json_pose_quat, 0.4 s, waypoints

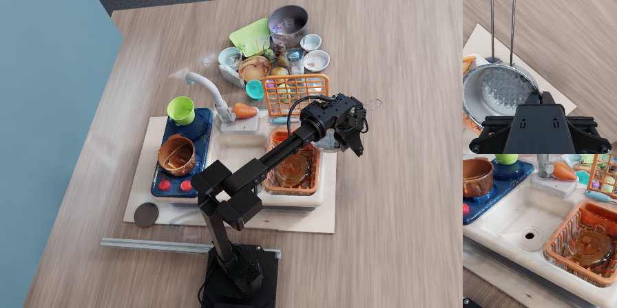R 257 -219 173, 10 3 -99, -77 -63 -9, 7. Camera -206 -242 976, 47 27 -84, 12 -96 -25
{"arm": {"position": [0.257, -0.219, 0.173], "rotation": [0.035, -0.901, 0.430, -0.037], "gripper": 0.007}}

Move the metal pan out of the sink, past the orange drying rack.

{"arm": {"position": [0.279, -0.268, 0.144], "rotation": [0.041, -0.907, 0.418, -0.031], "gripper": 0.000}}
